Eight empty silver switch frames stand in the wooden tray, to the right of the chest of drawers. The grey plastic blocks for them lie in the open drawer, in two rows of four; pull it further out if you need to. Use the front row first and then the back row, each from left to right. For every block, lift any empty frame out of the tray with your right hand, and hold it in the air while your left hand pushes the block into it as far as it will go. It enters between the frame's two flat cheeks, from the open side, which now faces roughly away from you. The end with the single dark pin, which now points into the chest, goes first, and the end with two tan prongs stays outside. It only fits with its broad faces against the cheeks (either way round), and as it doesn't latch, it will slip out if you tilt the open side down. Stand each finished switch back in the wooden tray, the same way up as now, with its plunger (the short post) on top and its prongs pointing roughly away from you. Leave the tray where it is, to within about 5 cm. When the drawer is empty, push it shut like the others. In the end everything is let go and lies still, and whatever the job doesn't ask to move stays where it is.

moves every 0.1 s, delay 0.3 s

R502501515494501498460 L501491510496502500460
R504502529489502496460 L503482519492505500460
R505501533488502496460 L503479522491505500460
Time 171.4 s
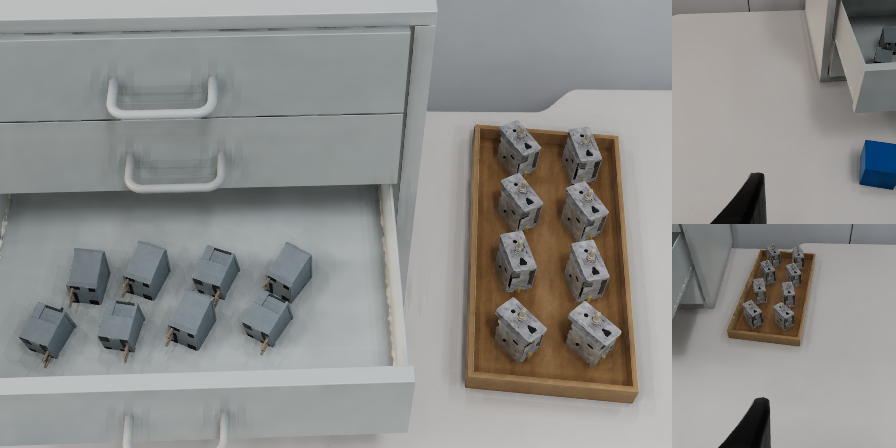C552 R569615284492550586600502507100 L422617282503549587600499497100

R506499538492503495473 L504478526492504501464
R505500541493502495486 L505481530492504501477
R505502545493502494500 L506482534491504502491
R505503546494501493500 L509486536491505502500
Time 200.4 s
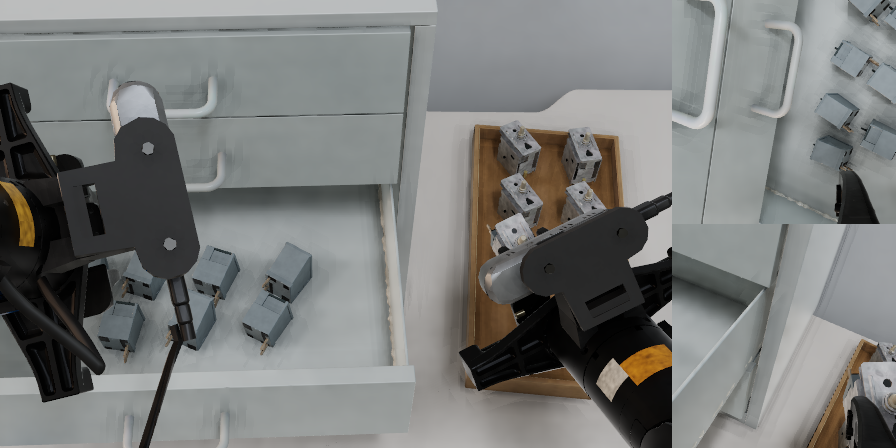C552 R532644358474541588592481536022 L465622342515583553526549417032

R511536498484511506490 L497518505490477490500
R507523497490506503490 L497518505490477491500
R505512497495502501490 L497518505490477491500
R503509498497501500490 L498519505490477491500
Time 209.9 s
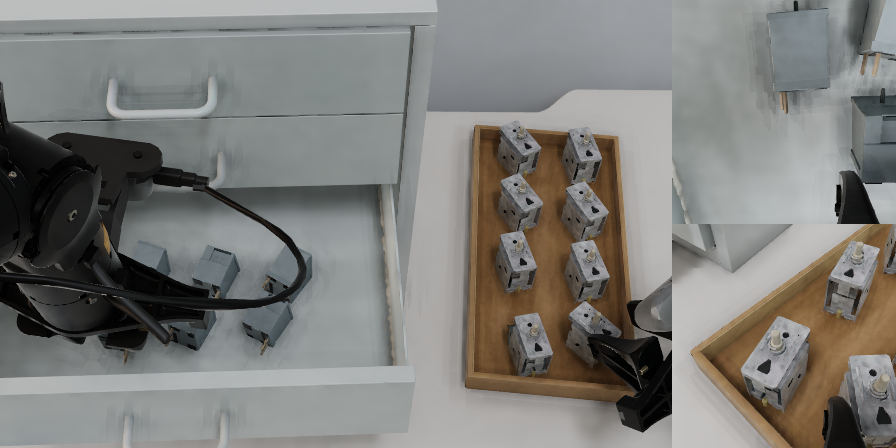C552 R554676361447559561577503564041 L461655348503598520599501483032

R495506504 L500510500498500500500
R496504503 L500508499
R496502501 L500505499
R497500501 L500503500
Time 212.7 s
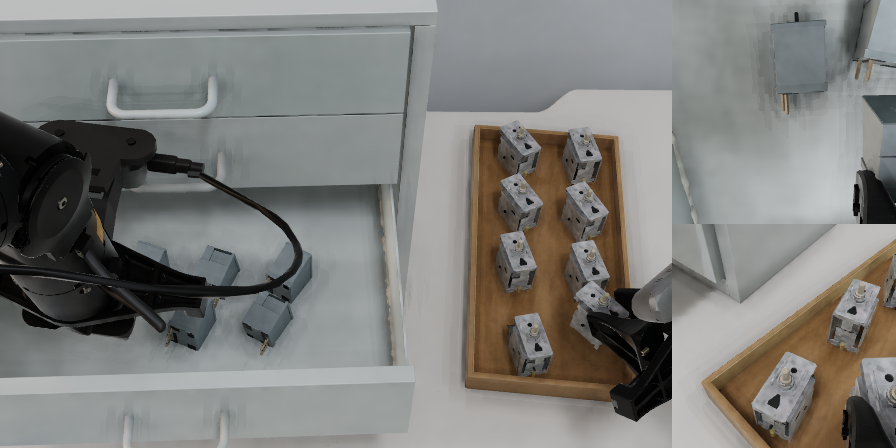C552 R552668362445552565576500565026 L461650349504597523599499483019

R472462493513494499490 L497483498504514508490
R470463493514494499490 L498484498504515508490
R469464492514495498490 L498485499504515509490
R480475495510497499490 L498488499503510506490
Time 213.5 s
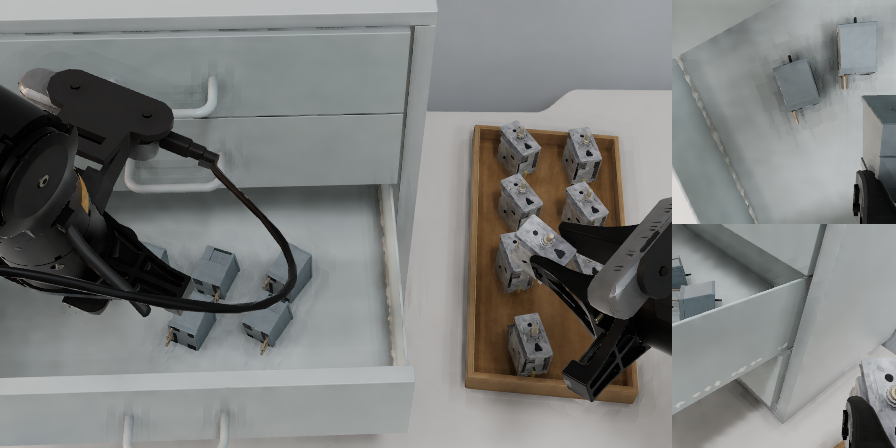C552 R536644358436534569568481571026 L460639349501595530591511461019

R479478492510496500490 L499486499503511506490
R475476490511496500490 L499486498504512507490
R469472486513495500490 L499485498504514508490
R478478490510497500490 L499486498503510507490
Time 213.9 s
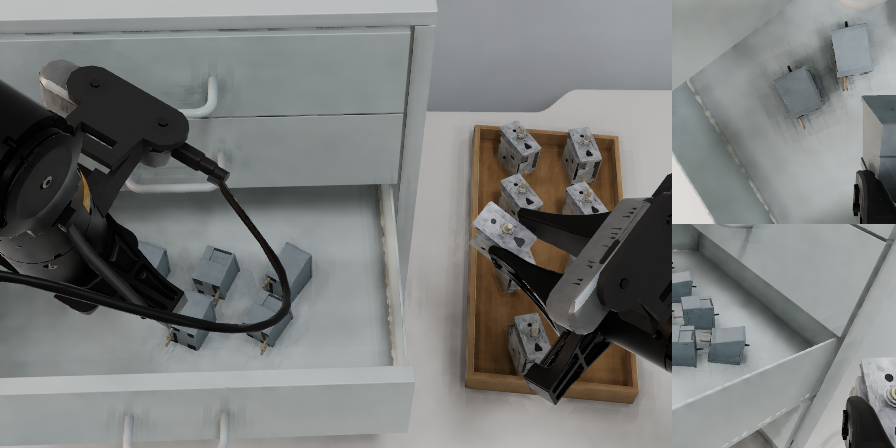C552 R528637356433527569563472572026 L460638349499595531585517451019

R478478489510497500490 L498487498503510507490
R475477486510497500490 L498486498503511507490
R469474483512496501490 L499484498504514508490
R479480488509497501490 L499486498503511506490
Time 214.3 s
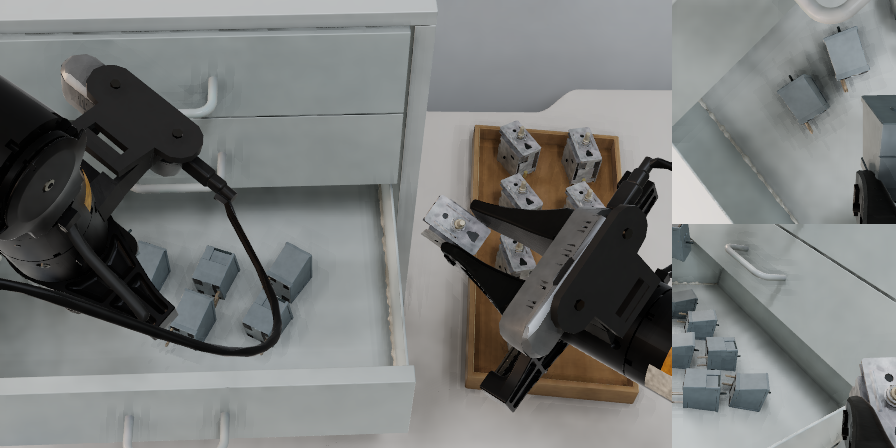C552 R518630352429520568559463572026 L460636348497594534576524440019

R479481487510497501490 L499486498503511507490
R476480484511497500490 L499486497504511507490
R470477479513497500490 L499484497504513508490
R479481485509498501490 L499486497503510506490
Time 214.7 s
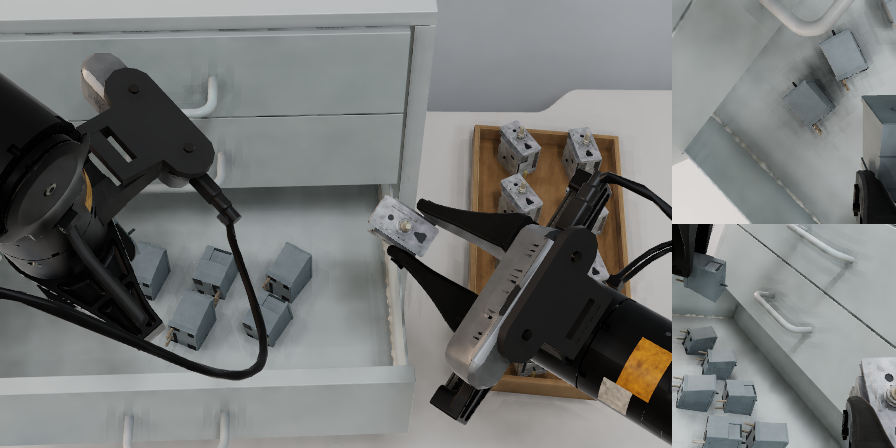C552 R509625348426513566555455570026 L460634348496593536566530431019

R479482484509498501490 L498487497503510507490
R477482481509498501490 L499486496503511508490
R471480476512498500490 L499484496504513509490
R480484482509498500490 L499487497503510507490
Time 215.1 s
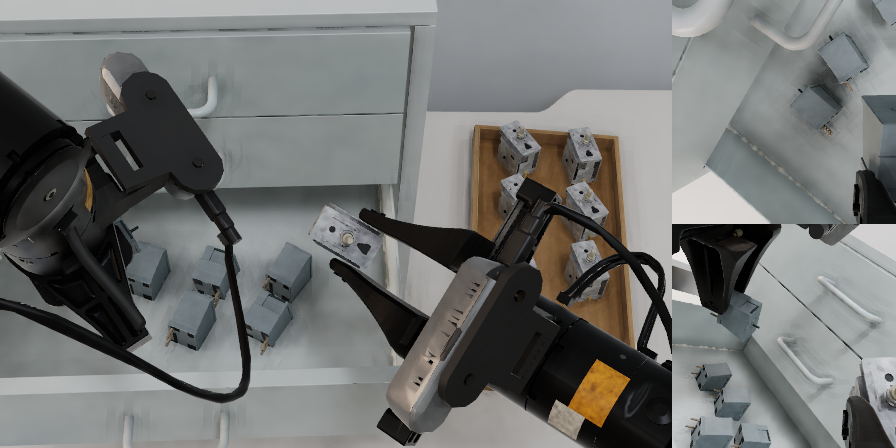C552 R501620343424506564552447567026 L460632348495592539555535424019

R481486481509499500490 L498487497503510507490
R478486478509499500490 L498486496503511508490
R473484472511499500490 L499484495504513509490
R482487480508499500490 L499487496503510507490
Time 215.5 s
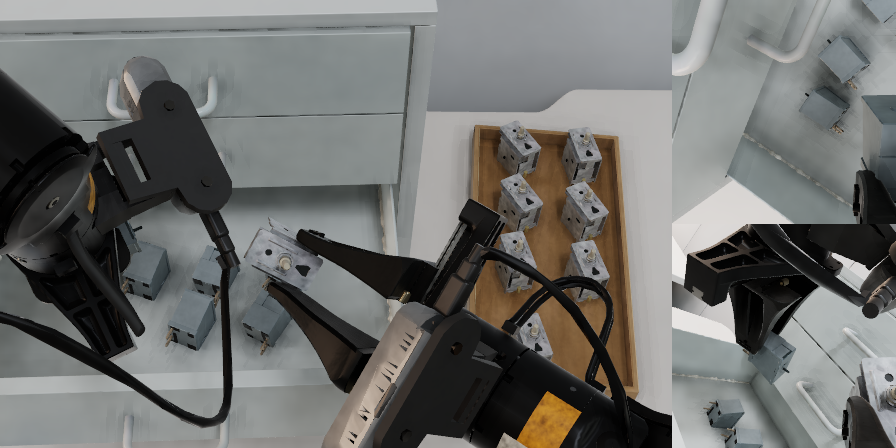C552 R492616336422501562549439563026 L461630347493591542543540419019

R491489490505500501490 L500486495503512508490
R498491497502500502490 L500485494503516510490
R501492500 L500481493505519513490
R501493500 L499480492505521514490
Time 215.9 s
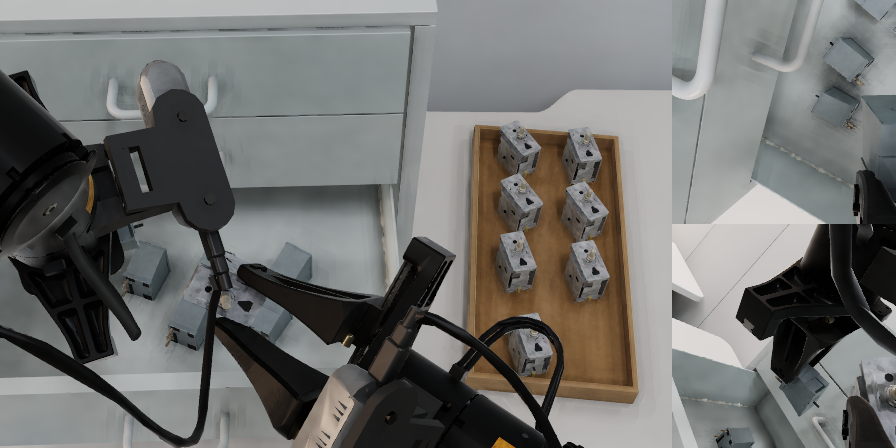C552 R484614329421497561547433558026 L461627347492589545530545416019

R500493500 L499480491505520515490
R500493500 L499480491505520515490
R500493500 L499480490505520515490
R500493500 L499480490505521515490
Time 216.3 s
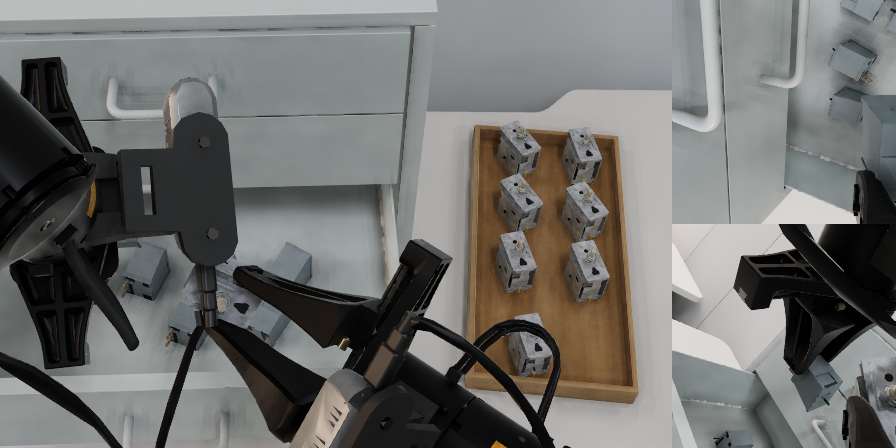C552 R484614329421497561547433557026 L462622346493586550506551414019

R500493499 L499480490506520516490
R500493499 L500480490506520516490
R500494500 L500480489506520516490
R500496500 L499480489506520515490
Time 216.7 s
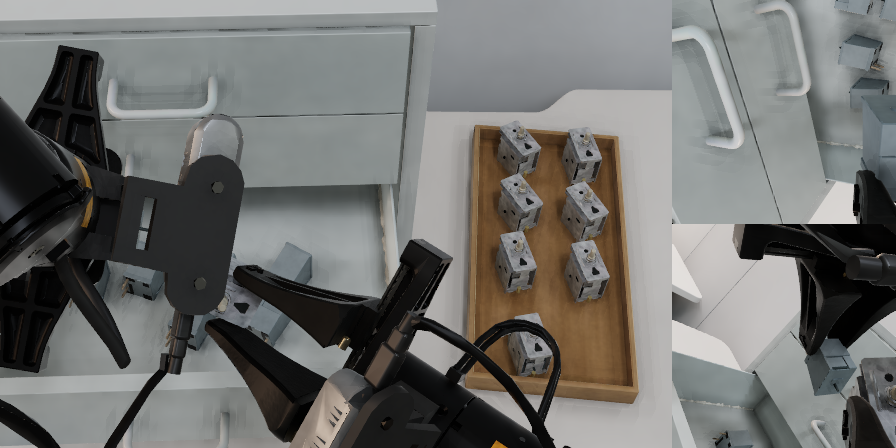C552 R484613329421497561547433557026 L463617344493582557479554419019

R500496500 L499479488507519516490
R500496500 L500479488507519516490
R500496500 L503481488507518515490
R500496500 L503483489507516514490
